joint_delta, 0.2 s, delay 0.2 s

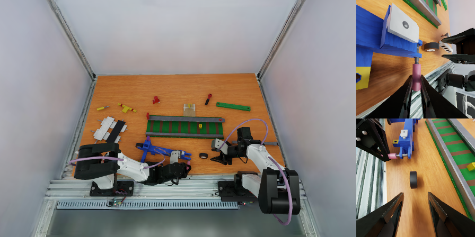R joints -2 61 21 -40 -46 -76, 156 -190 52, 14 71 -69, 98 -21 -2, 46. L joints -84 94 29 24 -19 -77, 92 -57 37, 39 -67 -63, -13 -72 69, 13. Camera -173 -9 944, 52 0 -85, 0 -100 0

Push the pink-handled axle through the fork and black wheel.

R657449592559535717501 L500500500500500500487
